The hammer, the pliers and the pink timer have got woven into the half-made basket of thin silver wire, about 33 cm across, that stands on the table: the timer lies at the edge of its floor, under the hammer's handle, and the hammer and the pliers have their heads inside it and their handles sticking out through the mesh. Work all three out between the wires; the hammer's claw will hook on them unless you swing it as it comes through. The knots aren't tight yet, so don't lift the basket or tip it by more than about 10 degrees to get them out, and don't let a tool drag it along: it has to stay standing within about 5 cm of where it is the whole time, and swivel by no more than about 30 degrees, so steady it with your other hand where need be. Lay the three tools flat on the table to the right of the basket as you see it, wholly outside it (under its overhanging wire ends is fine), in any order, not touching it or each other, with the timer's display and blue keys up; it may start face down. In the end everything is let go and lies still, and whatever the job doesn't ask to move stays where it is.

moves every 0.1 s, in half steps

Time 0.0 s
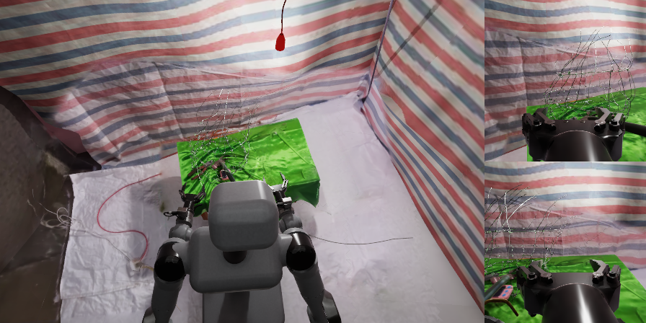C563 R530810395479524595598502522088e566792236 L431814386510526596599501489089e413790224

R472506503493498500493
R443514507484498499493
R425508510486498501488
R425506510486496501492e507532554
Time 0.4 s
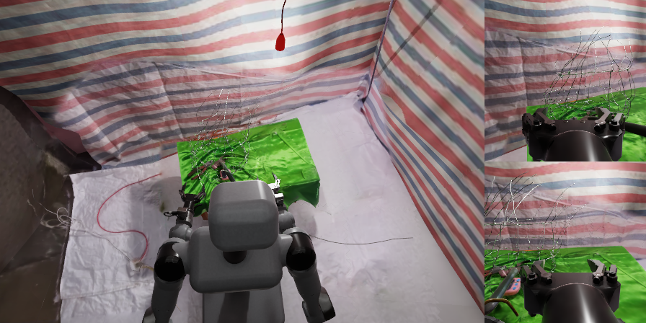C563 R519814396478534591597504522078e564797241 L431814386510526596599501489089e413790224

R427510509483496500495e514532564
R453502507492496499500
R452504505493496500493
R442518505486496498493e491530556
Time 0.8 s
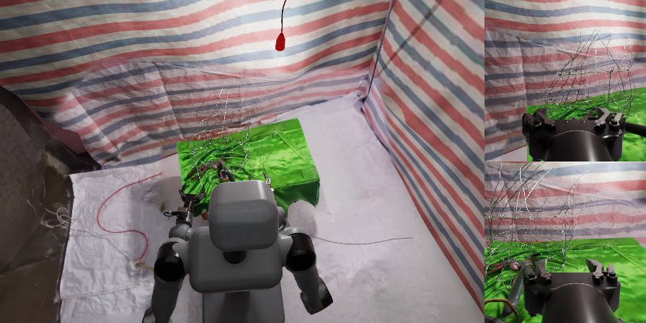C563 R508816397477543587597505524072e565802251 L431814386510526596599501489089e413790224

R427516509483496497495e507532584
R455508506490496497500
R455510506492494496492
R444526504487494492493e594494649
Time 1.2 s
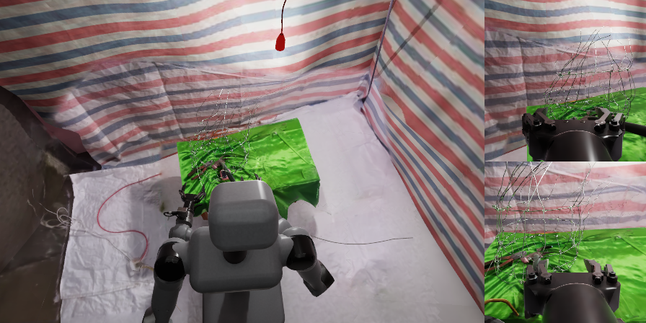C563 R497820398476552582597506525065e571805268 L431814386510526596599501489089e413790224

R430524509487490489495
R456512507494492495500
R464520504496490491492e523488580
R461536501492488486493e527482594
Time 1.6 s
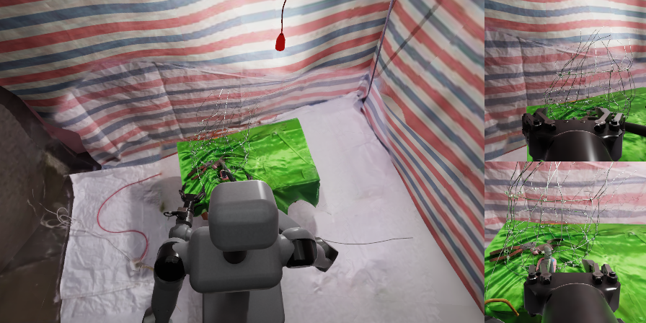C563 R487825399474559577595502531058e579803290 L431814386510526596599501489089e413790224

R462530505493488488495
R468524504495490489500
R483516500498494494500e513482552
R488512501498494494500e516480545
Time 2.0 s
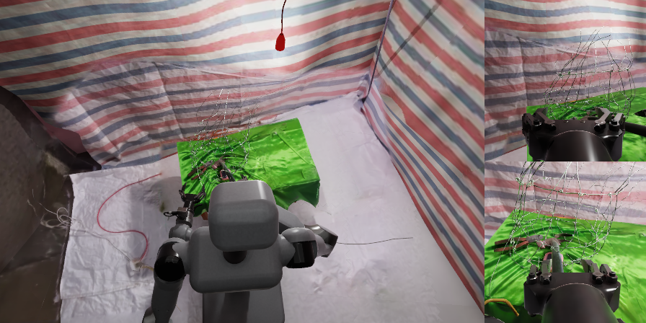C563 R482829399473563573593497537055e581801304 L431814386510526596599501489089e413790224

R488518501497494492500
R485514503498494494500
R487516499499494496500e511480539
R487512499499494496500e516474550
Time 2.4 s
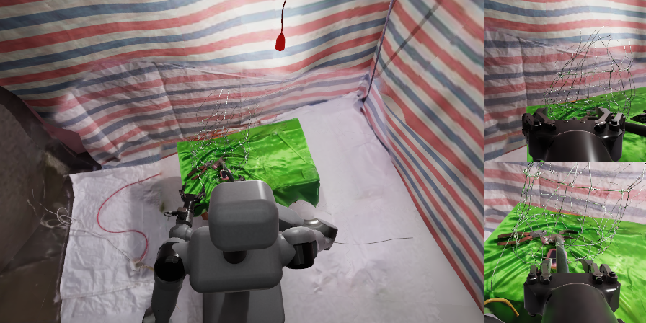C563 R479832399472565571591494541055e582798311 L431814386510526596599501489089e413790224

R494512502498494494500
R491510501499496496500
R493512500499496496500e507480537
R493508498e508480534
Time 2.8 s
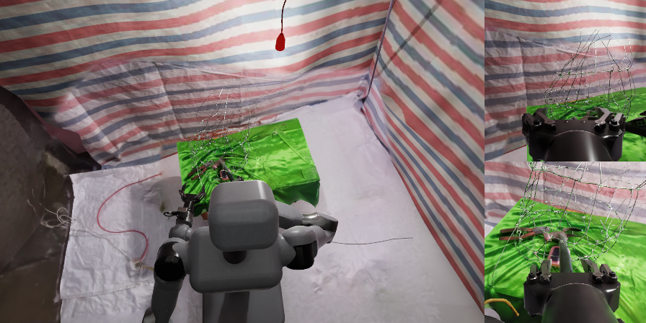C563 R477834399472566569590492544055e583795317 L431814386510526596599501489089e413790224

R502500503
hold
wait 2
R500518503500498500500
R496534505502496499500
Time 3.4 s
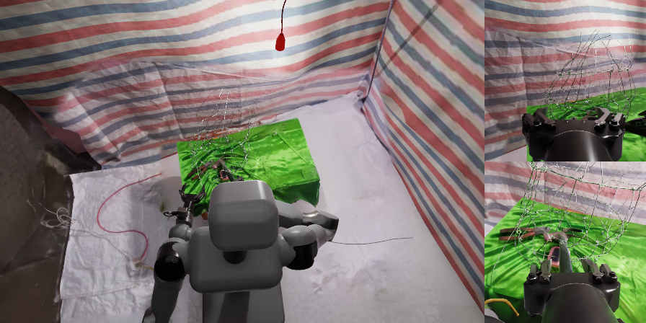C563 R477836400471566569589492545055e584793319 L431814386510526596599501489089e413790224

R500544510e510478527
R500542510e510476535
R503526510
R499524506
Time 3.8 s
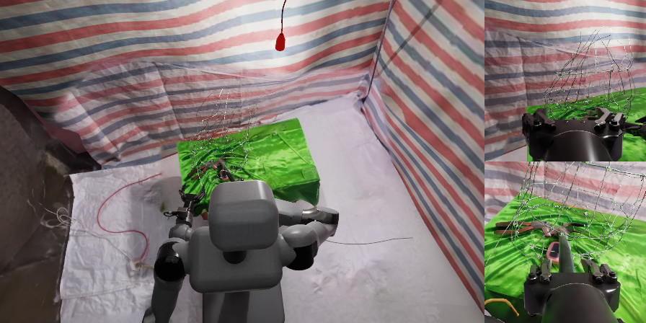C563 R477842402471566569589491545055e585790323 L431814386510526596599501489089e413790224

R498522507e501486519
R498516504e503482525
R502508503502498499460
R503506500500498500460
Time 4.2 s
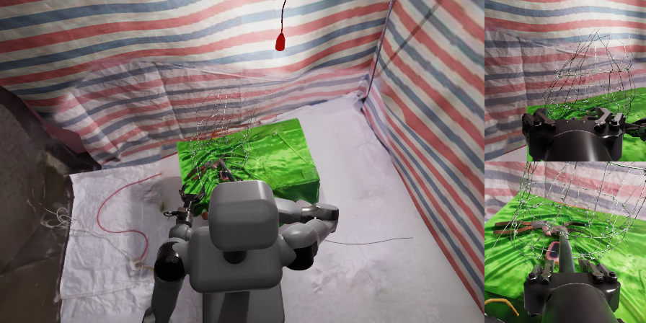C563 R476844403470565570588491546037e585788326 L431814386510526596599501489089e413790224

R502506499499500498460
R502504499499500498471
R502504499500500500471
R503504500500500500471
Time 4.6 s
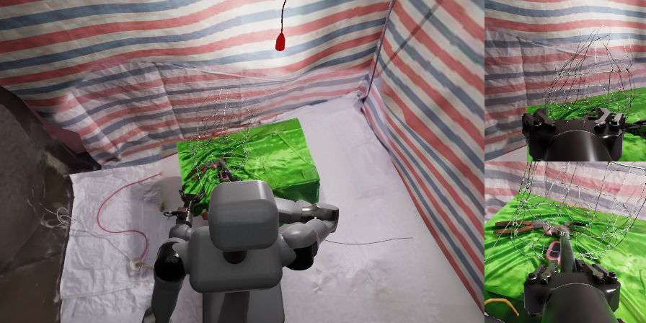C563 R476845403470566569588491546030e586788326 L431814386510526596599501489089e413790224

R506502498505500504490
R510498497508500507490
R514496495510498510490
R511492495512498513490
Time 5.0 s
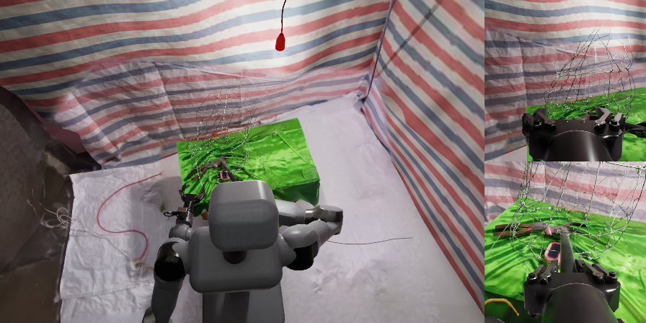C563 R479845402467560573589493546030e590787323 L431814386510526596599501489089e413790224

R505490496509498513490
R503486498509498513490
R506484501513498515490
R504486502510498510490
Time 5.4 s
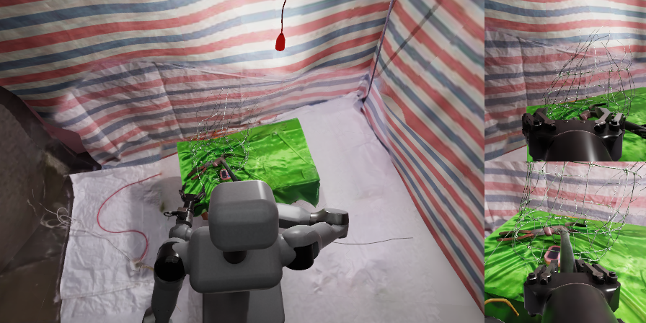C563 R480844401461552576588498547030e594785319 L431814386510526596599501489089e413790224

R500490503504498505490
R496488505
R495486506
R495486506
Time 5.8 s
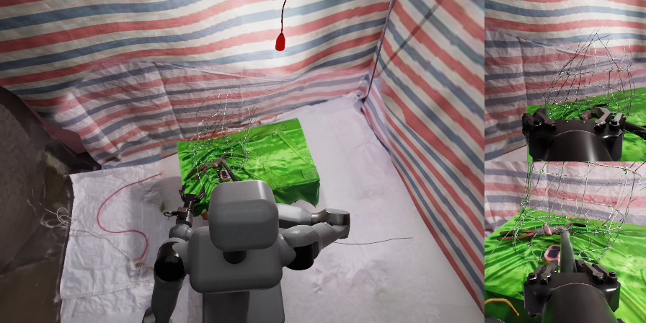C563 R481845400460552576588499548030e595784319 L431814386510526596599501489089e413790224

R495486506
R495486506
R495486506
R495488506
R496488505
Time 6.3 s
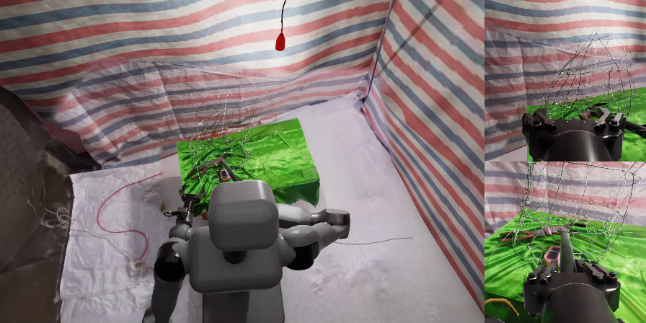C563 R481844401460551576588499547030e595784318 L431814386510526596599501489089e413790224

R495492504
R497494502
R497494502
R497494502
R519494496507492512490
R539492489513484525490
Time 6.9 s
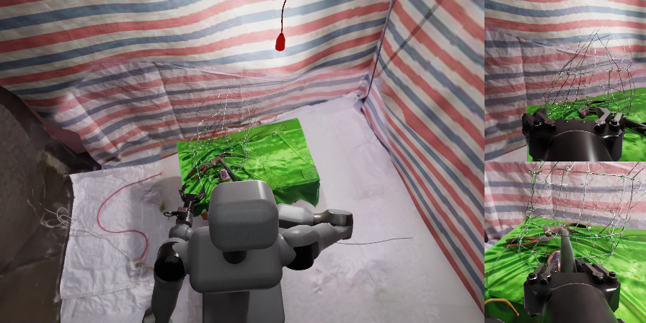C563 R482842400452544576585504552029e599781317 L431814386510526596599501489089e413790224

R567510486509478519490
R568518485502470513490
R571510495501468512490
R574504506500468510490
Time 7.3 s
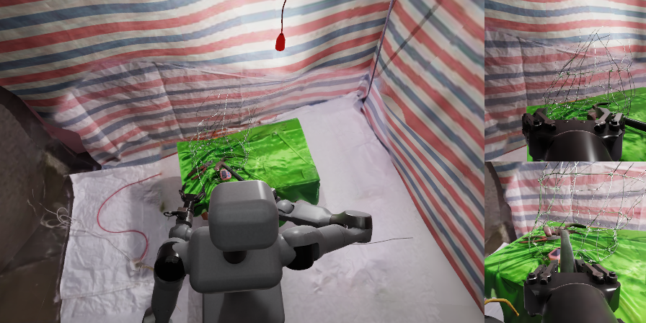C563 R494843396431536562570513570029e611768311 L431814386510526596599501489089e413790224

R572504514497472510490
R571502523495476511490
R566500523497476510490
R563500521499474508490e500500503
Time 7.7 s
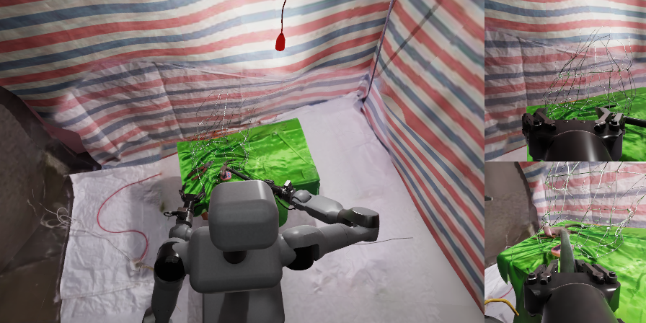C563 R506844397416532544551520583029e614762312 L431814386510526596599501489089e413790224

R552502514499474508490e491512509
R544504510500476510490
R534504502500478507490
R530502503499480506490
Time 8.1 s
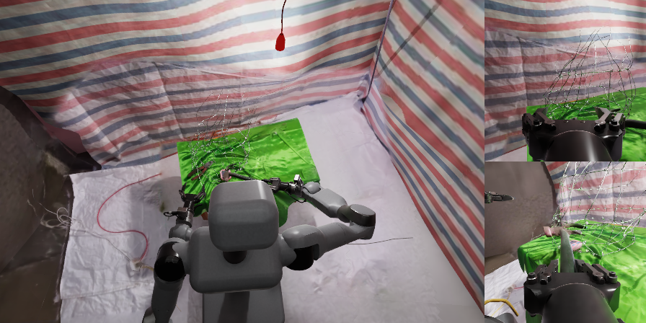C563 R513845396407528526532523592029e612764314 L431814386510526596599501489089e413790224

R526498496498484504490
R526496491500488503490
R530496480501492502490
R532498476500496500490
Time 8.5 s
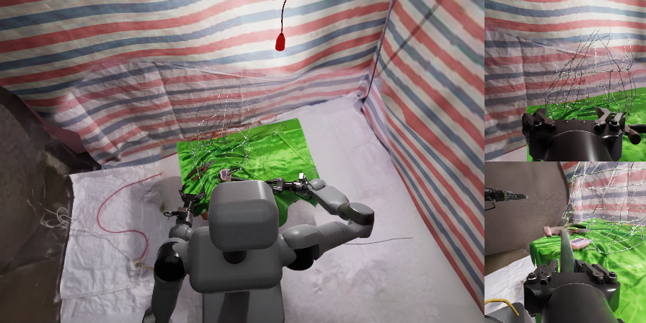C563 R518845392405527517523523594029e611764315 L431814386510526596599501489089e413790224

R551502478503500498490
R564502478507504500490
R547504486504504499490
R547506510507506500490
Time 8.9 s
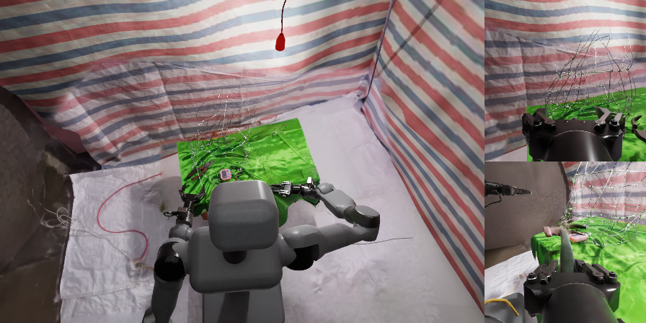C563 R529846388406527518524518595029e614762312 L431814386510526596599501489089e413790224

R554504530516506501490e493522488
R570510538517508500490e491528487
R550508528510508500490
R545508534506514501490
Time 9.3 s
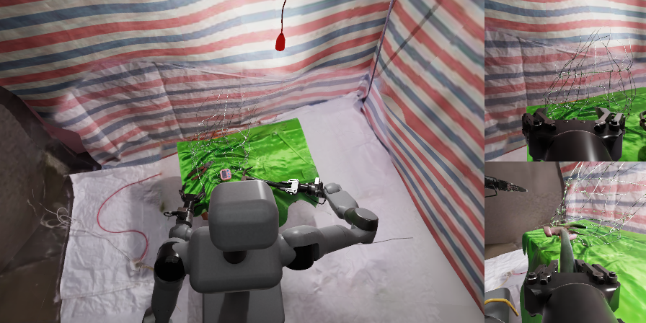C563 R539847393407526525528509596029e613765310 L431814386510526596599501489089e413790224

R549506546506520501490
R559510554507524500490
R541506537504518499490e494520482
R535508539501520502490e495522479
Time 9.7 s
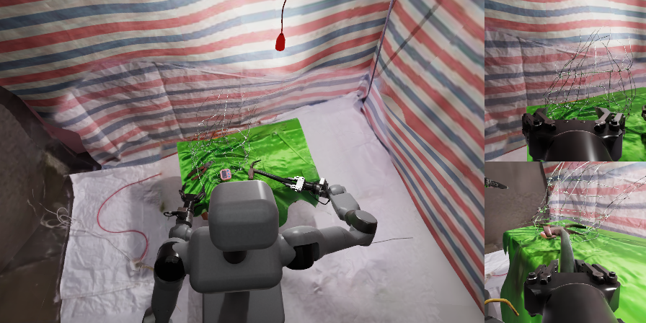C563 R548849401411526537540505592029e612768308 L431814386510526596599501489089e413790224

R540508552501528502490
R544506557501528502490
R543506553500528500490
R544512560498532501490
